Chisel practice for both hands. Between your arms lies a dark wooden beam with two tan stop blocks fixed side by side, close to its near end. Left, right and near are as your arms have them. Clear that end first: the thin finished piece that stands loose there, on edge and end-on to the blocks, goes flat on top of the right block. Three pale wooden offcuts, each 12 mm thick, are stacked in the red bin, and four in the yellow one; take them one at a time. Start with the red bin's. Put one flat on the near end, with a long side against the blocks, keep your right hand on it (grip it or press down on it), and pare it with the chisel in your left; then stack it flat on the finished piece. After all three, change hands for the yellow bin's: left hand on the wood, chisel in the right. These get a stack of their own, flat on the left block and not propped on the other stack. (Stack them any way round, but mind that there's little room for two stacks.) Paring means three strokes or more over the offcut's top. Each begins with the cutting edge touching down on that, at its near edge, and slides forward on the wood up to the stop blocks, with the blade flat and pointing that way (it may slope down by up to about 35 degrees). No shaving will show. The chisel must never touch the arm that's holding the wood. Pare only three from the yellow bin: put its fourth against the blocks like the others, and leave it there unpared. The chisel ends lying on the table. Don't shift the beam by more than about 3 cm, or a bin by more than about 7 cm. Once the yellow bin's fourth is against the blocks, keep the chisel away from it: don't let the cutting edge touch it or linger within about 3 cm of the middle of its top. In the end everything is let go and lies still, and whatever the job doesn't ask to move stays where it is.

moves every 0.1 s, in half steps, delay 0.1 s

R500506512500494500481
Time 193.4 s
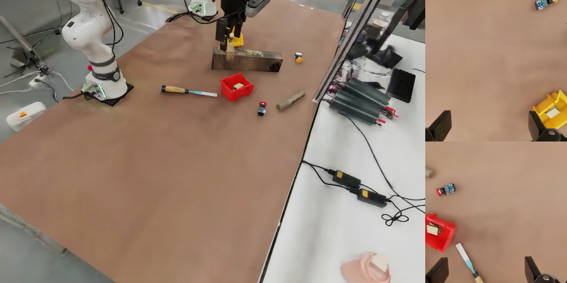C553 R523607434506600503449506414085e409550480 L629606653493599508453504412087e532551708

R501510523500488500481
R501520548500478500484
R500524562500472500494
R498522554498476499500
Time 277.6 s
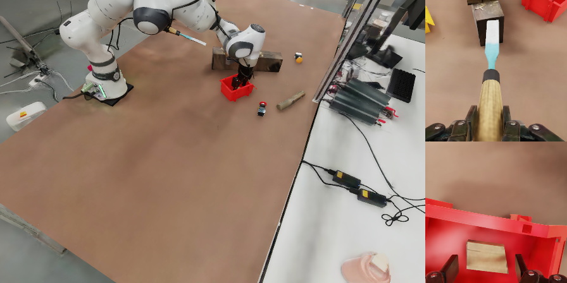C553 R551712504493600506571501570067e454590467 L453670570557581488480499402033e481571667

R502516501
R502508501
hold
hold
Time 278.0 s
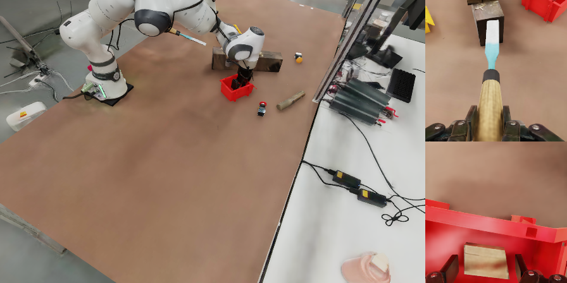C553 R551714504493600506571501570067e455592467 L453670570557581488480499402033e481571667

hold
hold
R500500500500500500460
R500498500500500500460
R500498500500500500460
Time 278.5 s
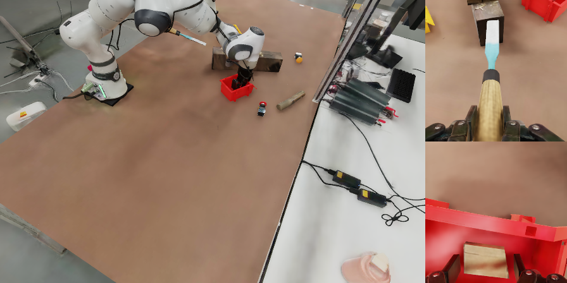C553 R551714504493600506571501570052e455591468 L453670570557581488480499402033e481571667

R500500500500500500460
R500500500500500500460
R500500500500500500460
R500500500500500500460
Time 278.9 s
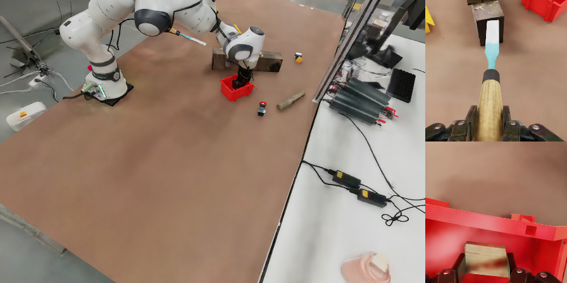C553 R551714504493600506571501570049e454591468 L453670570557581488480499402033e481571667

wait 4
R500484500500506500490
R500468500500510500490
R498426499500520500490
R496398500500530500490
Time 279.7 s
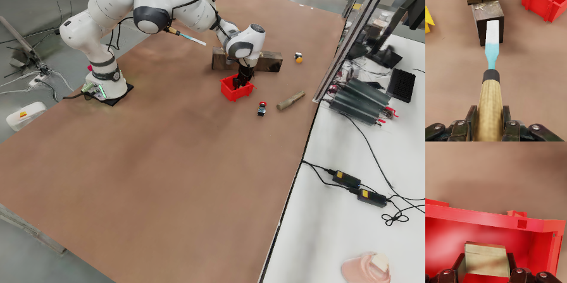C553 R552704504495600506579500561049e451585469 L453669570557581488480499402033e481571667

R490400506500536500490
R482426513499536502490
R477464522502536501490
R477474522500536500490
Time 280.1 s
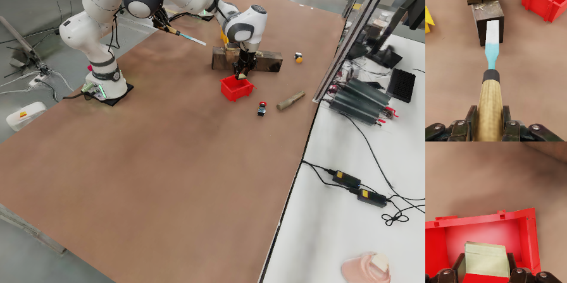C553 R550690507496600507593501537049e445576471 L453669570557581488480499402033e481571667

R475484525500536500490
R474488527498536499490
R474494527500538500490
R472492526498538499490
